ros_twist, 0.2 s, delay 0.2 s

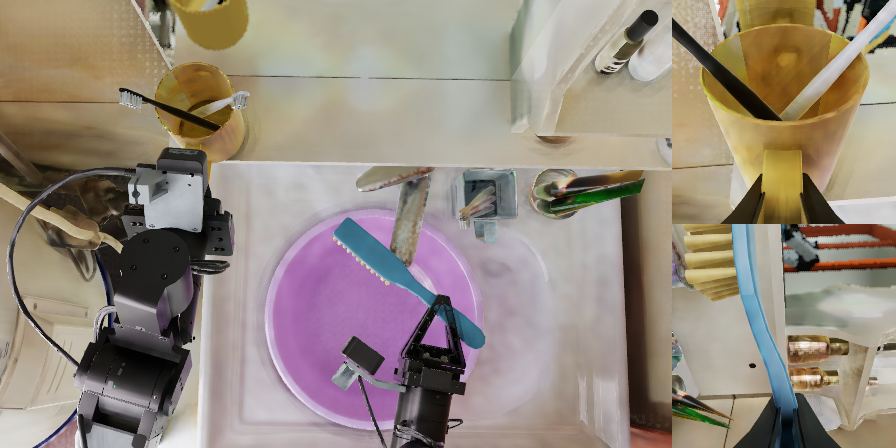R 345 -110 280, 99 -17 1, -2 -5 100, 7. L 484 155 362, 92 -4 -39, -5 -100 -2, 15. Camera 290 -2 1139, 17 1 -99, 1 -100 -1

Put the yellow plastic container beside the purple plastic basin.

right_twist: {linear: {x: 0.000, y: 0.000, z: 0.000}, angular: {x: 0.00, y: 0.00, z: 0.00}}
right_gripper: {position: 0.000}
left_twist: {linear: {x: -0.011, y: 0.004, z: 0.077}, angular: {x: 0.01, y: 0.03, z: 0.00}}
left_gripper: {position: 0.000}
